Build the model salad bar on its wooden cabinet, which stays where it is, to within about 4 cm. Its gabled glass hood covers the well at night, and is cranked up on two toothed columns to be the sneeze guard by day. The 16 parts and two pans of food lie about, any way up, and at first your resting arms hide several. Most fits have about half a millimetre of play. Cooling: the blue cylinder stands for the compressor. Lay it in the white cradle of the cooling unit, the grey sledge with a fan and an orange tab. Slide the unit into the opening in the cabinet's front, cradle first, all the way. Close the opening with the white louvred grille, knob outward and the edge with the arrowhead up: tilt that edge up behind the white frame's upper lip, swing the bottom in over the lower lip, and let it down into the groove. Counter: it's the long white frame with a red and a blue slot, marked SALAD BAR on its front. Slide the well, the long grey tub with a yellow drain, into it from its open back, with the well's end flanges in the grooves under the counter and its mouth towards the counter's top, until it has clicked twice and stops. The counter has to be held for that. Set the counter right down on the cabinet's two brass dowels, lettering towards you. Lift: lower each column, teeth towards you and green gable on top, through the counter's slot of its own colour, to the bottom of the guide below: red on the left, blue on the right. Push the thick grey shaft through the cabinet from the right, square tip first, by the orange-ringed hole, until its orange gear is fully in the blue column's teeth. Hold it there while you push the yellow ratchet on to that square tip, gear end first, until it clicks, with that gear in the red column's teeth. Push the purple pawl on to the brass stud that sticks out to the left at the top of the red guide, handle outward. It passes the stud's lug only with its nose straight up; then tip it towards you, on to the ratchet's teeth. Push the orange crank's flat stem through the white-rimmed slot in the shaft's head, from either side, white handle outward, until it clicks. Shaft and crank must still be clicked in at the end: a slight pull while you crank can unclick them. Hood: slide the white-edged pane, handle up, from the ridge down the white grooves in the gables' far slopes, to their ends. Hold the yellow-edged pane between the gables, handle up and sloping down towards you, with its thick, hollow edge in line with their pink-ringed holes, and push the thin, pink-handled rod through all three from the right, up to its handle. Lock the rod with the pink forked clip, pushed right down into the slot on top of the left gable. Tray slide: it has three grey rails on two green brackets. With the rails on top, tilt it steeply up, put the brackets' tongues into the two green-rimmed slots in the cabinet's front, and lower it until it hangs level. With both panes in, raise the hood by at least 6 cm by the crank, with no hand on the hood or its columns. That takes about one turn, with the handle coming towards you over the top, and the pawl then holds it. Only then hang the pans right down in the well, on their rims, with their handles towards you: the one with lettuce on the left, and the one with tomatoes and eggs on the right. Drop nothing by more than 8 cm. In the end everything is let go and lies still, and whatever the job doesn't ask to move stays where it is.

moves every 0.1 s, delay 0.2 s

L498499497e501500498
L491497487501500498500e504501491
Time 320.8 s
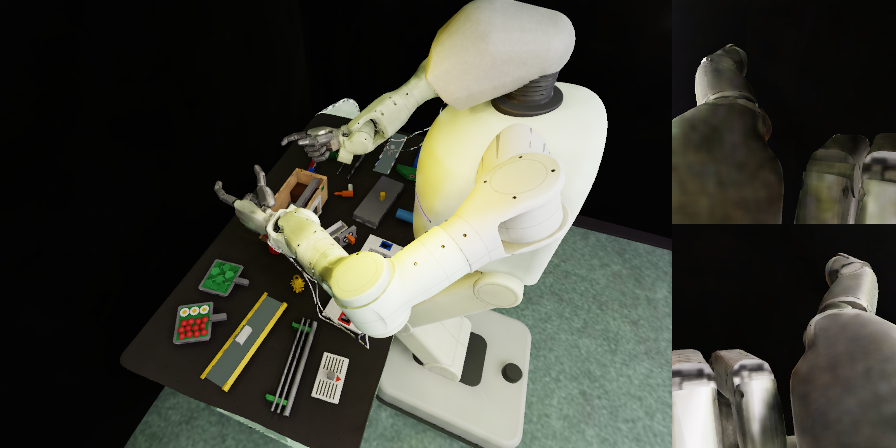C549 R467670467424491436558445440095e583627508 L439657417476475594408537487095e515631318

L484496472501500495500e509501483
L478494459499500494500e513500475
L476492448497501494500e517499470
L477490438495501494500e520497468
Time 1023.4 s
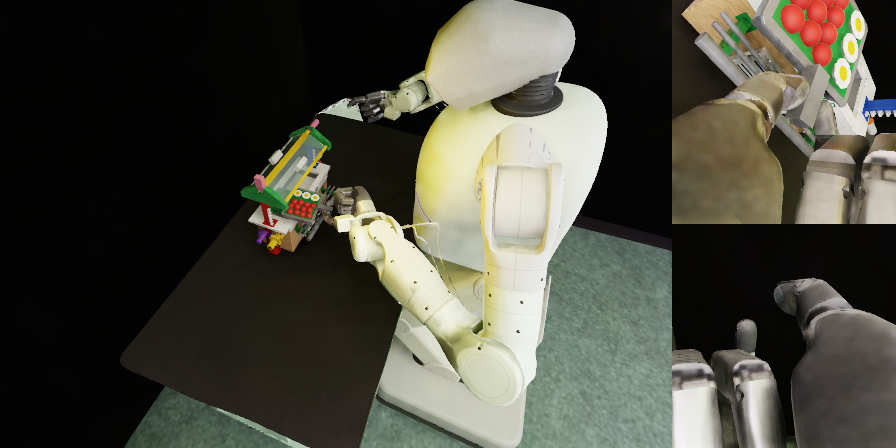C549 R512671531403504477512425435027e631614516 L494672406413534537532482593012e571658301

L502498513
L501498508
L501499509500501499491e489499501
L502499512499502499491e485500502
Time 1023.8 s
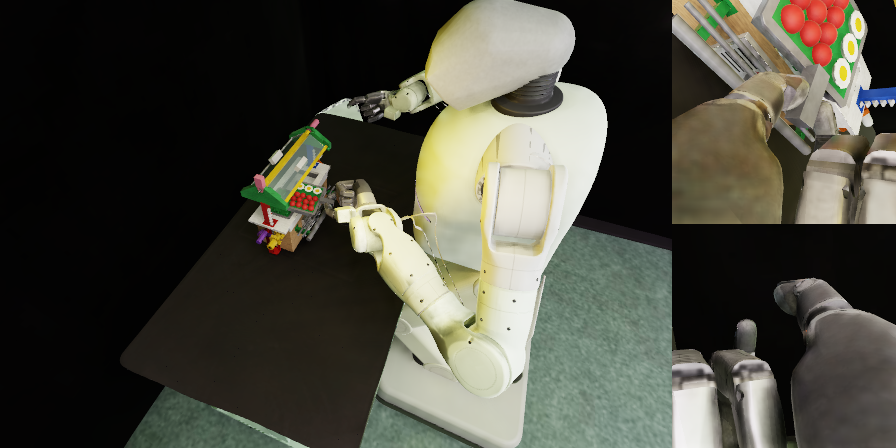C549 R512671531403504477512425435027e631614516 L495671411414535538534482592012e568661304

L502499513
L502499514499502499491
L502499513
L502499513499502500491e486499504
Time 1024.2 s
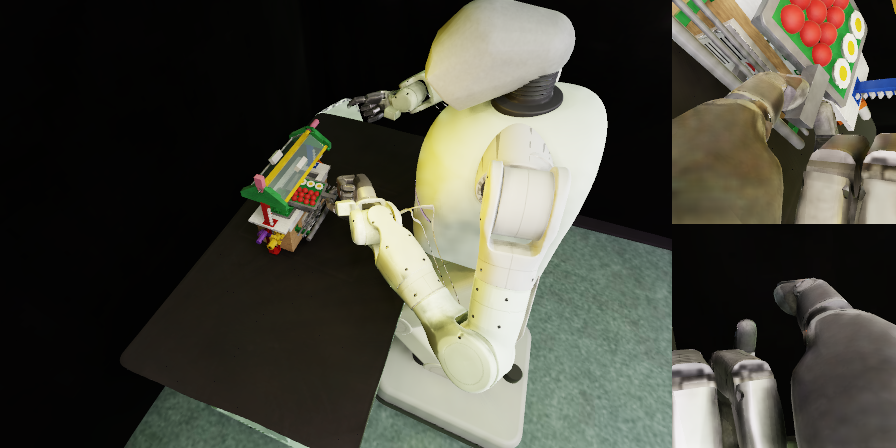C549 R512671531403504477512425435027e631614516 L496671416416536540536483592012e564662306

L502500513e482498503
L502500512498501500491
L502500512498502499491
L502499511
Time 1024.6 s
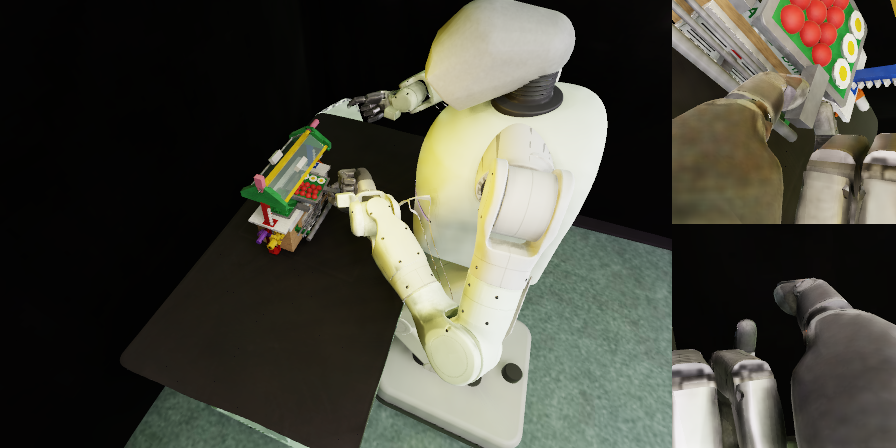C549 R512671531403504477512425435027e631614516 L497671422417538541538484591012e559662309

L501499508e486496500
L501500507499501500491e483493498
L501500507
L501499507
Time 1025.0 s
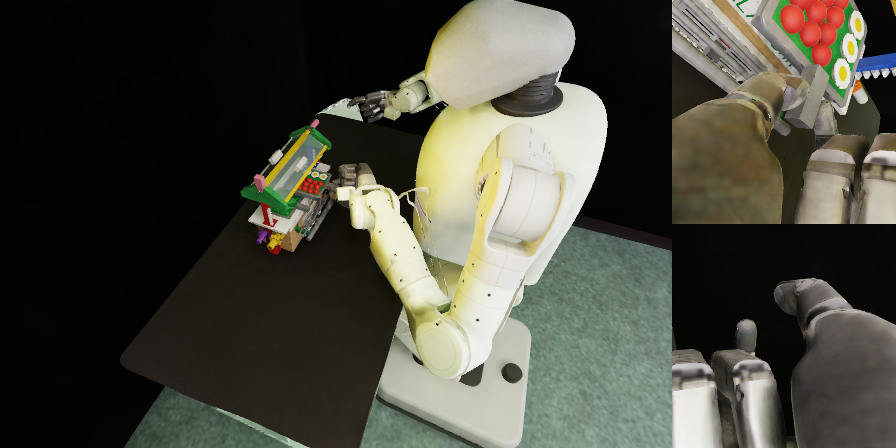C549 R512671531403504477512425435027e631614516 L498671426418539542539485591012e555663311

L501499506499501500491
L501500506e486494500
L501500506e484493499
L500499504499501500491
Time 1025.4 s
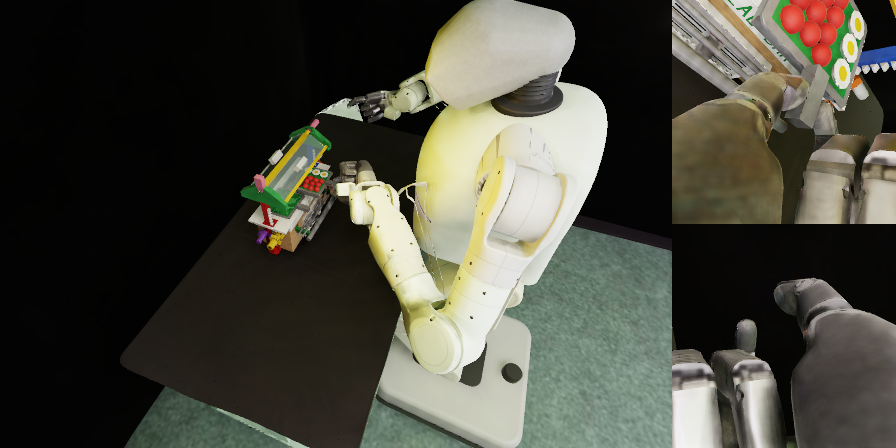C549 R512671531403504477512425435027e631614516 L498671429419540542541487590012e552662313

L501499504
L501500505
L501500504e490495500
L500499503499501500491e487493499
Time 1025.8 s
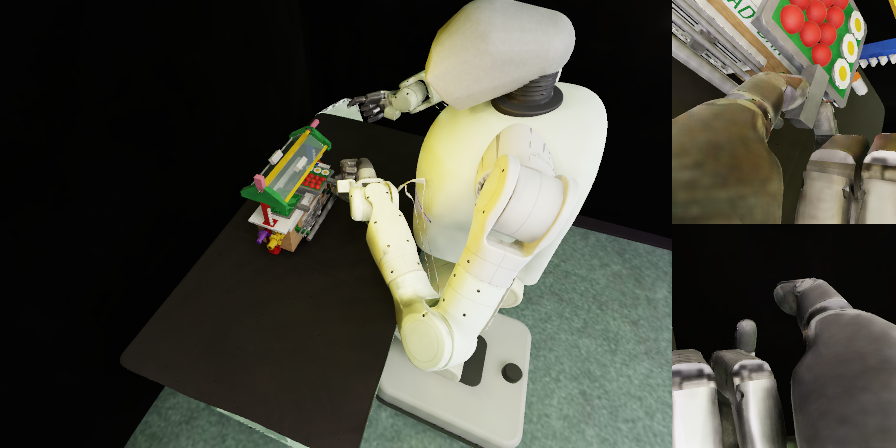C549 R512671531403504477512425435027e631614516 L499671431419541543541487590012e548661313

L499499503
L501500504
L501500504
L500500503e491495500
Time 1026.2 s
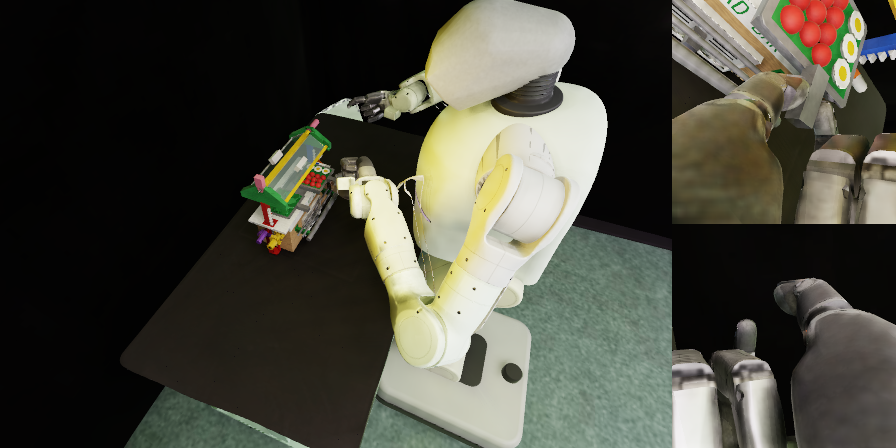C549 R512671531403504477512425435027e631614516 L499671432420541543542488590012e545660313

L500499503499501500491e489494500
L500499503
L501500504
L500500503
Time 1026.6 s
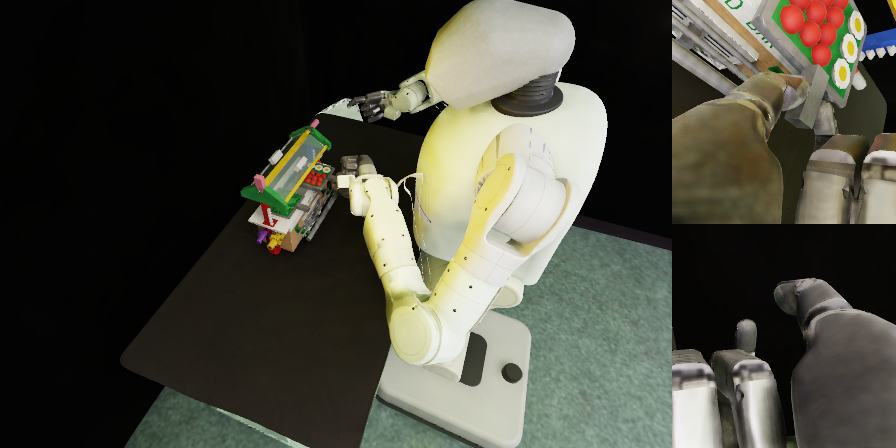C549 R512671531403504477512425435027e631614516 L499671434420542543543489590012e543659314

Le494496500
Le494496499
hold
hold
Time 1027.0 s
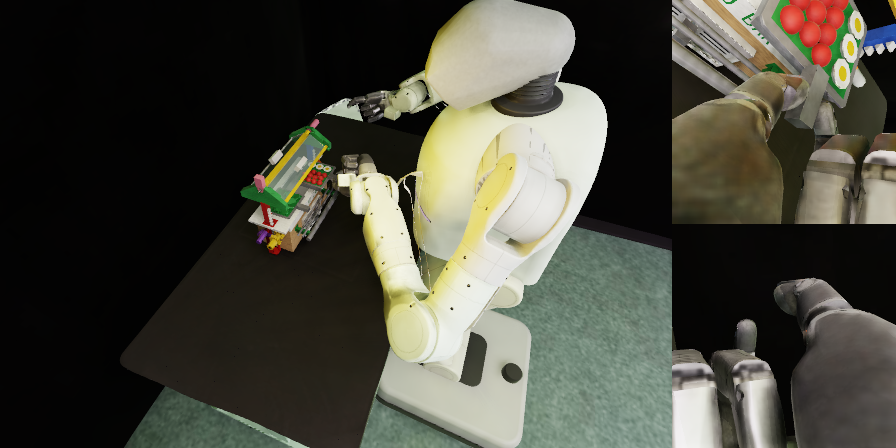C549 R512671531403504477512425435027e631614516 L500671435420542544543489590012e542658315

hold
L495501502
L490503505
L489502506
L491501504
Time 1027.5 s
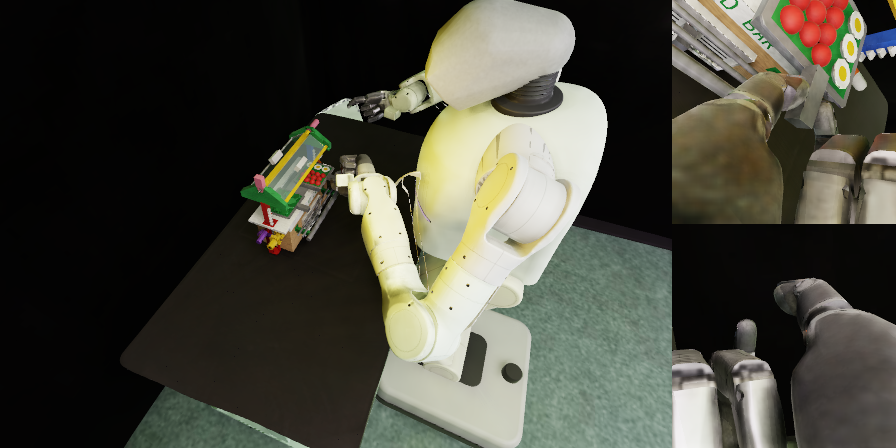C549 R512671531403504477512425435027e631614516 L498672435420542543543489590012e541658315

L492501504
L492502504
L493502504e493497503
L493501504e493496502
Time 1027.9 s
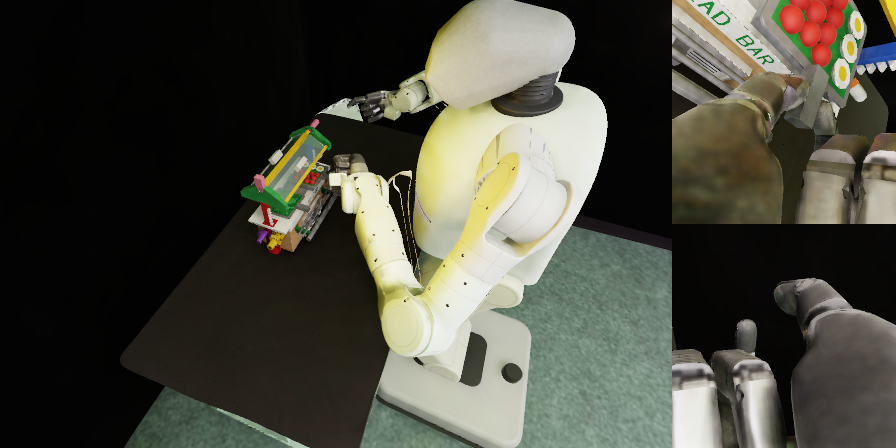C549 R512671531403504477512425435027e631614516 L494673437420542543543489590011e539658317

L493501503
L496501503
L496501502
L496502502
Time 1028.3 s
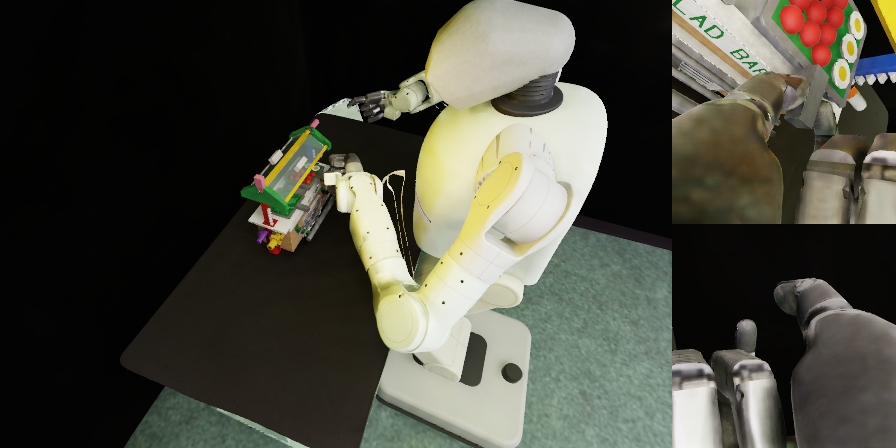C549 R512671531403504477512425435027e631614516 L491674438420542543543489590011e537657319

L497502502
L497501502
L497501502
L497501502
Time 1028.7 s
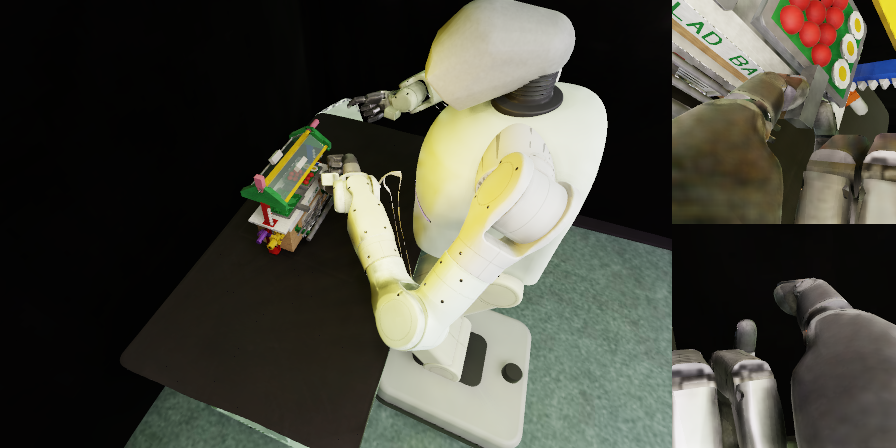C549 R512671531403504477512425435027e631614516 L490674439420542543543489590011e536657320

L497501502
L498501502
L499502501
L500503500
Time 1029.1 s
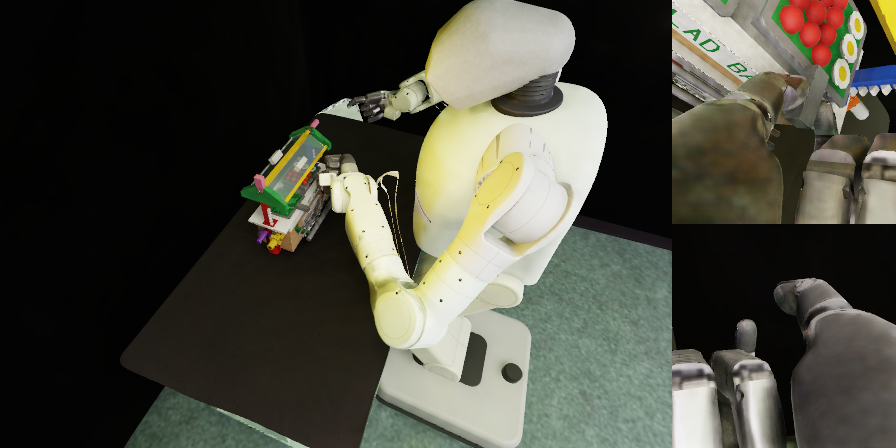C549 R512671531403504477512425435027e631614516 L488675439420542543543489590011e536658321

L500504500
L500504501
L500504501
L501503500
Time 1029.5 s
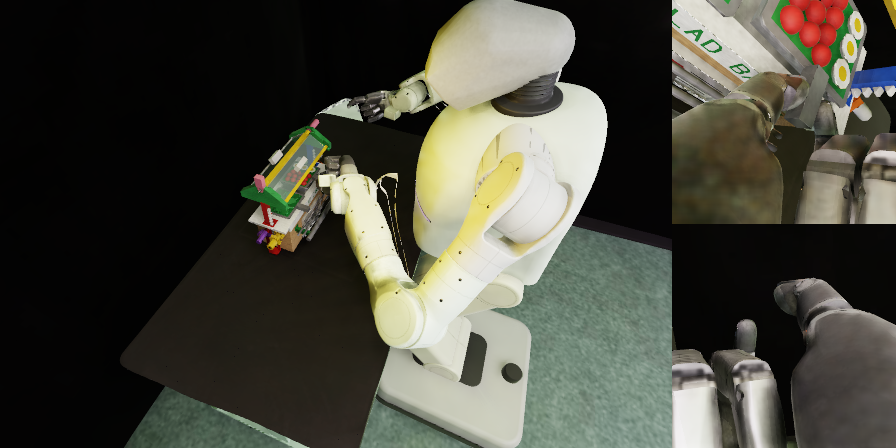C549 R512671531403504477512425435027e631614516 L488676439420542543543489590011e536658321

L501502500
hold
hold
hold
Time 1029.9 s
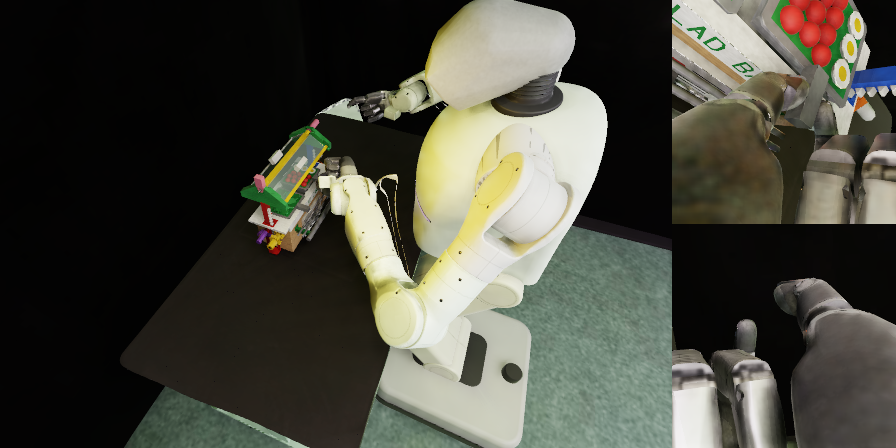C549 R512671531403504477512425435027e631614516 L488677439420542543543489590011e536658321

hold
L500502500
L500503500
L500503500
L500504500
L500504500
L501503501
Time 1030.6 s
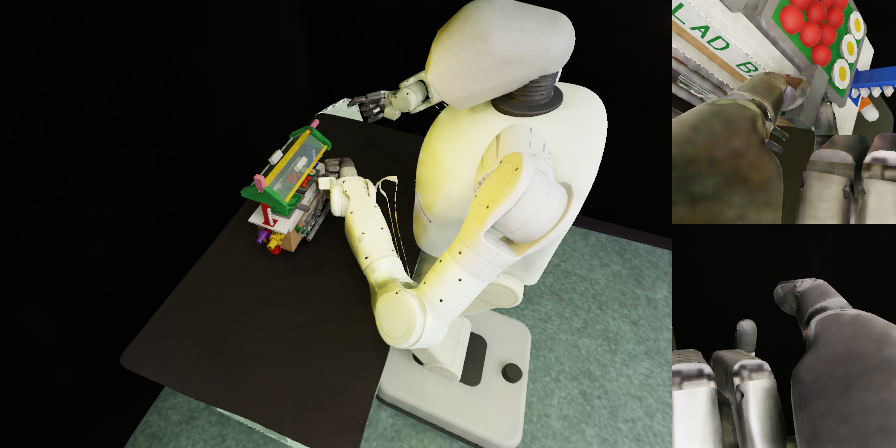C549 R512671531403504477512425435027e631614516 L488679439420542544543489590011e537658321

L501503501
L500503500
L501504500
L500500500
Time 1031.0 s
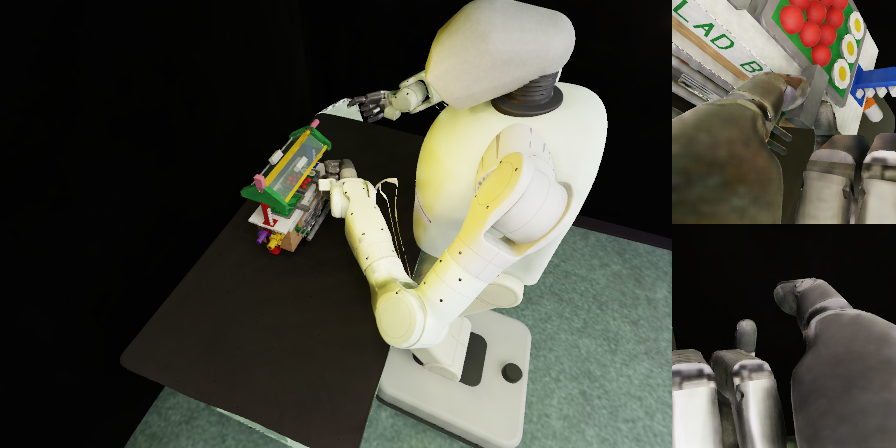C549 R512671531403504477512425435027e631614516 L488680440420541543543489590011e537658321

L500500500
hold
hold
hold
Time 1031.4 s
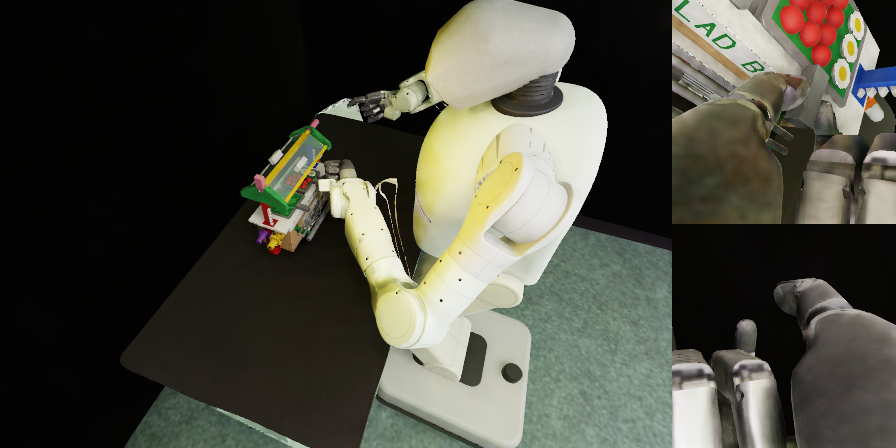C549 R512671531403504477512425435027e631614516 L488680440420542543543489590011e537658321

L500500500500500500515
L500500500500500500515
L500500500500500500511
hold
hold
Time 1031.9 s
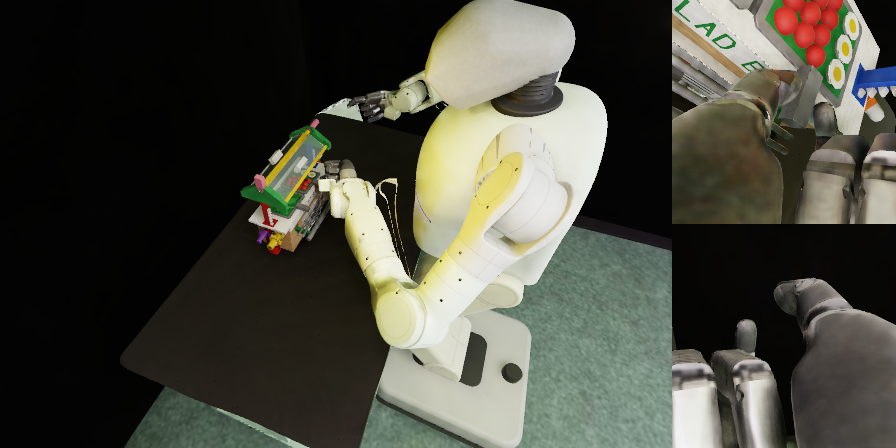C549 R512671531403504477512425435027e631614516 L488680440420542544543489590021e537658321

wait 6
L509495495e503499493
L526485484e509496479
L529484481e510495477
L514493490e505497488
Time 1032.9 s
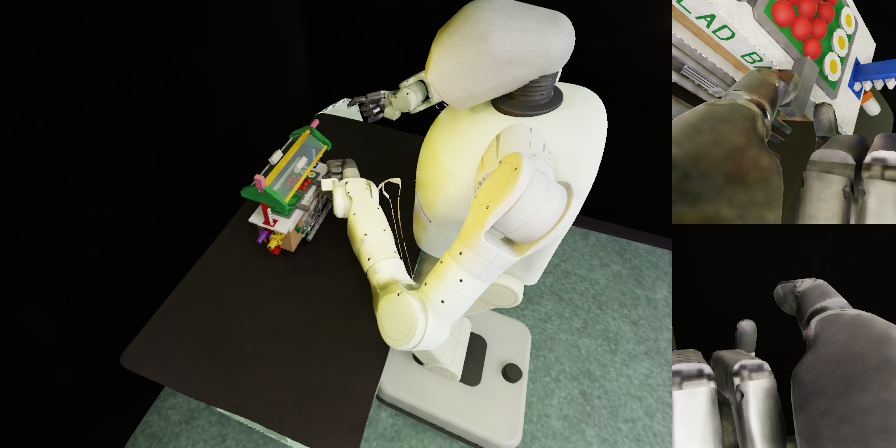C549 R512671531403504477512425435027e631614516 L491678438420541544543488589022e538658319

L502499497
hold
hold
hold
